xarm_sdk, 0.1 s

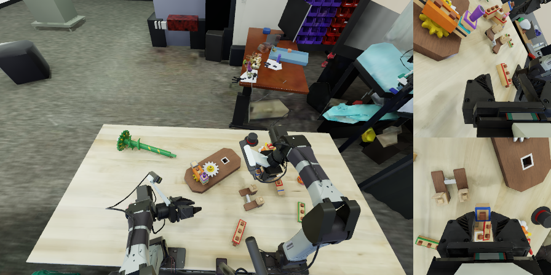R 335 -168 144, 10 23 -97, 95 26 16, 31. L 179 121 130, 34 -88 -33, -53 -47 71, 57. Camera -58 76 865, 63 1 -78, 4 -100 2
right.set_servo_cartesian([334.9, -168.0, 144.3, 170.5, -11.3, 106.9])
right.set_gripper_position(281)
left.set_servo_cartesian([178.5, 120.9, 129.8, 114.8, -38.6, 5.1])
left.set_gripper_position(519)

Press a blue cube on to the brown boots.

right.set_servo_cartesian([303.8, -170.6, 117.9, 178.8, -13.9, 111.7])
right.set_gripper_position(0)
left.set_servo_cartesian([175.1, 115.8, 135.1, 109.4, -38.0, 7.9])
left.set_gripper_position(528)
